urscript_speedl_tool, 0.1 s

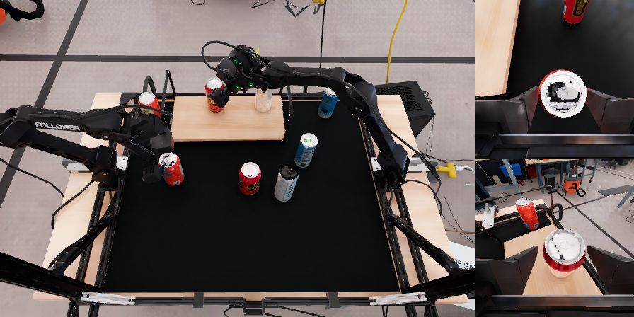R -78 811 765, -74 57 36, 44 0 90, 79. L -213 864 495, 50 87 2, 5 -1 -100, 69. Camera 963, 0 86 51, 100 0 0

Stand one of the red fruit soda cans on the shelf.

speedl(in_tool([0.051, 0.009, -0.170, 0.00, 0.00, 0.00]), a=5) # right
rq_move(1) # right
speedl(in_tool([-0.004, -0.002, 0.010, 0.00, -0.06, 0.00]), a=5) # left
rq_move(92) # left
